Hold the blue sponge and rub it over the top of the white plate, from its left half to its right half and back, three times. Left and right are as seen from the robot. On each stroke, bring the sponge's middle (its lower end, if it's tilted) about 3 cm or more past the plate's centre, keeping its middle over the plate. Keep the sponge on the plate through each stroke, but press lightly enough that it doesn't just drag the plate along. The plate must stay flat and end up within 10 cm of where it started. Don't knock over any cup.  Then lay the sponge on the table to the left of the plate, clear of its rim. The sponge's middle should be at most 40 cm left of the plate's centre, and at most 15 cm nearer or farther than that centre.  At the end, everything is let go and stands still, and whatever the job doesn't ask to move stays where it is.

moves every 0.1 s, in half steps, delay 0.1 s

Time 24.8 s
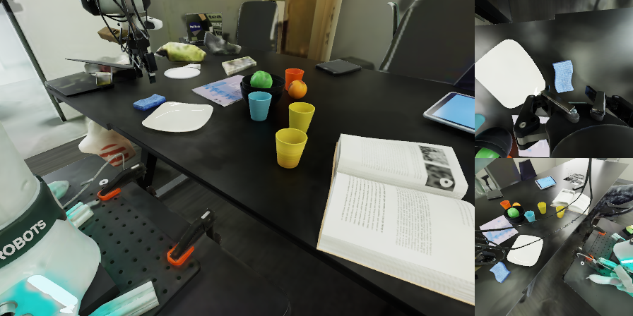C536 R416578476500600499428501569089e448471369

R496498502
R498502504
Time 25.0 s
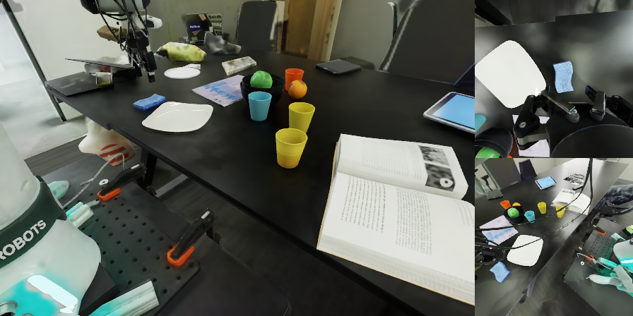C536 R415577475500600499427501569089e449470369

R498504506
R500504506
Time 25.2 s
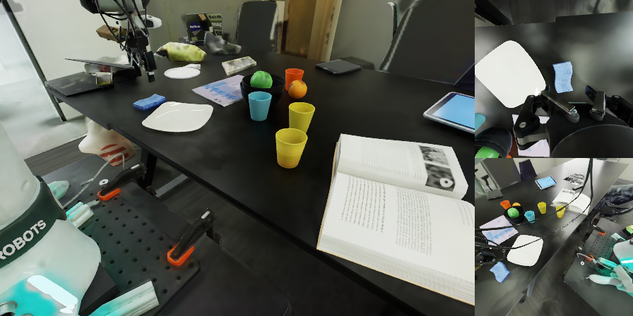C536 R415577475500600499427501568089e449470369

R500504506
R502504504
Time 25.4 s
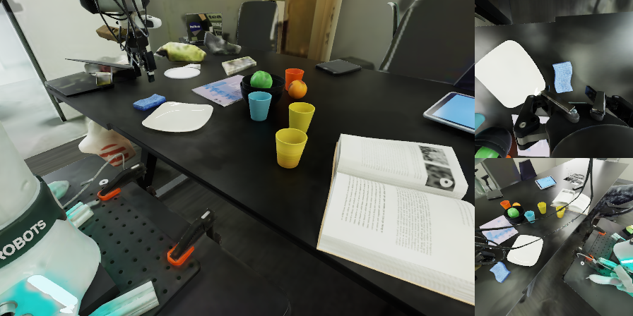C536 R415577475500600499427500568089e449470369

R502504504
R502504504
R502504504
R500504504
R500504504
R500504504
R498502504
hold
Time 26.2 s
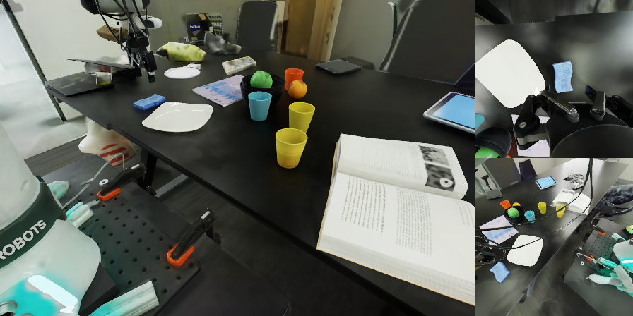C536 R415578475500600499427500568089e449470369

hold
hold
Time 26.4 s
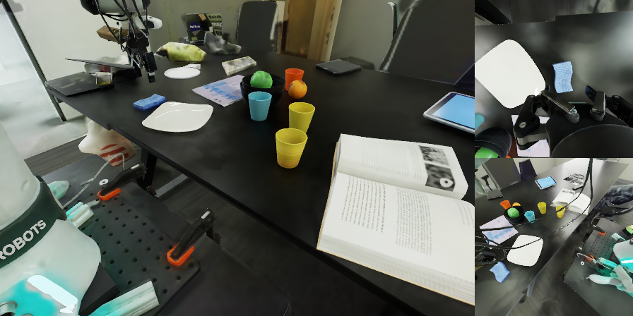C536 R415578476500600499427500568089e449471369

hold
hold
hold
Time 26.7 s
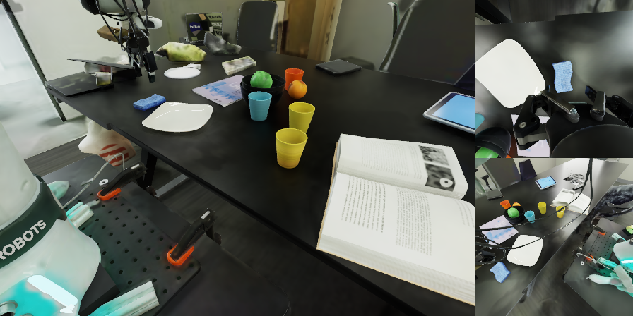C536 R415577476500600500427500568089e449471369

hold
hold
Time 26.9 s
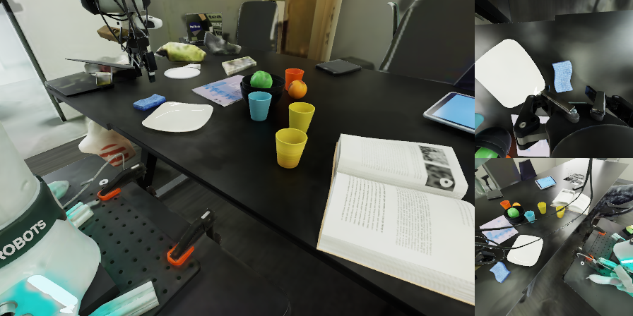C536 R415577476499600500427500568089e449471369

done
